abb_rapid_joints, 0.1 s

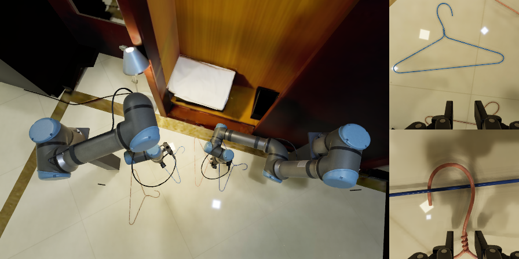R joints -201 69 -52 -305 86 -14, 38 -112 27, 3 28 -96, -99 10 0, 28. L joints -163 -163 -125 15 90 -20, -17 239 308, 0 1 -100, -80 -60 -1, 28. Camera -280 11 1785, 31 1 -95, 2 -100 0
T_ROB_R: MoveAbsJ [-200.5,69.1,-51.5,-304.5,86.4,-14.3], vmax, fine, tool0;
T_ROB_R: g_MoveTo 27.6;
T_ROB_L: MoveAbsJ [-163.3,-162.6,-124.9,15.1,90.4,-20.2], vmax, fine, tool0;
T_ROB_L: g_MoveTo 27.9;

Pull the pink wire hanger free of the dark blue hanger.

T_ROB_R: g_MoveTo 28.0;
T_ROB_L: MoveAbsJ [-167.2,-152.9,-132.6,13.6,90.3,-20.4], vmax, fine, tool0;
